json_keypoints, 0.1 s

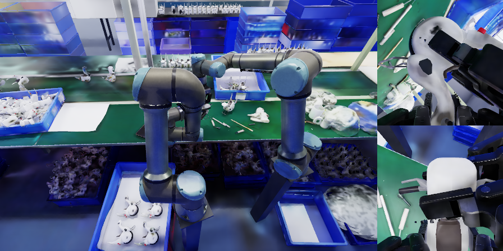R 468 44 172, -21 -1 -98, -6 100 1, 50. L 424 31 225, 24 -95 -21, 74 4 67, 27. Camera -342 450 927, 66 -26 -71, -37 -93 0
{"right": {"points": [493.3, 45.0, 289.5, 470.4, 9.4, 171.9, 466.1, 79.3, 172.4]}, "left": {"points": [395.4, 144.7, 249.9, 441.4, 31.9, 240.7, 406.6, 29.9, 209.5]}}

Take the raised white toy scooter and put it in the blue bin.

{"right": {"points": [493.3, 45.1, 289.5, 469.2, 26.0, 172.1, 467.0, 62.7, 172.3]}, "left": {"points": [395.4, 144.8, 249.7, 431.6, 31.3, 231.8, 416.8, 30.5, 218.4]}}
